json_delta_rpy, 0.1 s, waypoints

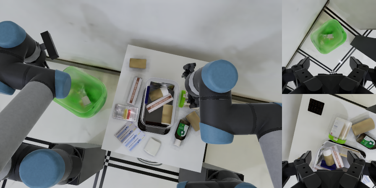R 332 -98 172, 10 10 -99, -95 -30 -13, 75. L 353 427 85, 0 0 -100, -84 -54 0, 85. Camera 125 27 1003, 19 3 -98, 16 -99 0

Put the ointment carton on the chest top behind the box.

{"right": {"position": {"x": -0.1, "y": 0.8, "z": 1.1}, "rotation": {"roll": 0.1, "pitch": 0.1, "yaw": 0.7}}, "left": {"position": {"x": -0.2, "y": 0.0, "z": 0.0}, "rotation": {"roll": -0.1, "pitch": 0.0, "yaw": 0.1}}}
